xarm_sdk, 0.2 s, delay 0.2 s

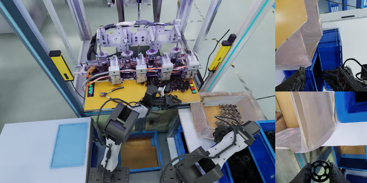R 165 -375 224, 42 -8 -91, -88 20 -42, 23. L 343 -197 258, 1 -99 -13, -15 -13 98, 39. Camera -96 46 1015, 57 -1 -82, -2 -100 0
right.set_servo_cartesian([165.5, -375.3, 223.6, -154.9, 0.6, -102.4])
right.set_gripper_position(212)
left.set_servo_cartesian([342.6, -196.5, 257.8, 97.6, -8.8, -0.8])
left.set_gripper_position(351)

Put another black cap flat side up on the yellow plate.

right.set_servo_cartesian([258.6, -278.2, 287.4, -150.7, 49.4, -110.6])
right.set_gripper_position(167)
left.set_servo_cartesian([302.3, -188.4, 279.3, 85.8, -10.9, -14.2])
left.set_gripper_position(349)
